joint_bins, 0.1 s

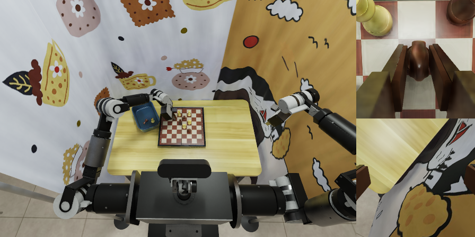R joints 86 89 -73 -104 -8 -57 159, 376 -446 409, 28 -1 -96, 63 -75 20, 74. L joints -29 104 -133 64 17 47 49, 606 68 56, 0 -37 -93, -100 1 0, 16. Camera -131 2 1222, 53 3 -85, 2 -100 -2

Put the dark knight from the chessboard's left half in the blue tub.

128 128 128 128 128 128 128 255 126 127 127 129 127 129 128 0
